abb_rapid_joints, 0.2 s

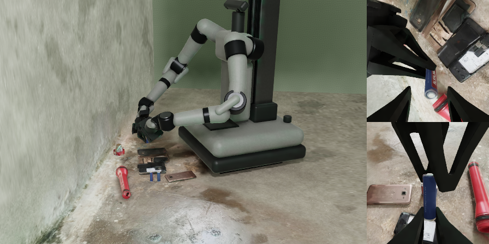R joints -26 32 -52 -71 20 -17 -51, 434 11 156, -1 90 -43, 100 2 0, 13. L joints -15 32 -25 -90 -42 -51 -57, 439 47 184, 3 -66 -75, -44 67 -60, 41. Camera 839 1715 882, -30 -89 -34, -95 32 0
T_ROB_R: MoveAbsJ [-26.2,31.7,-52.2,-71.2,20.1,-17.2,-51.1], vmax, fine, tool0;
T_ROB_R: g_MoveTo 12.7;
T_ROB_L: MoveAbsJ [-15.4,31.9,-24.7,-89.6,-41.6,-50.8,-56.6], vmax, fine, tool0;
T_ROB_L: g_MoveTo 41.1;

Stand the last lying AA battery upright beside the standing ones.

T_ROB_R: g_MoveTo 0.0;
T_ROB_L: MoveAbsJ [-15.5,31.7,-25.0,-89.2,-41.4,-51.1,-56.9], vmax, fine, tool0;
T_ROB_L: g_MoveTo 4.4;
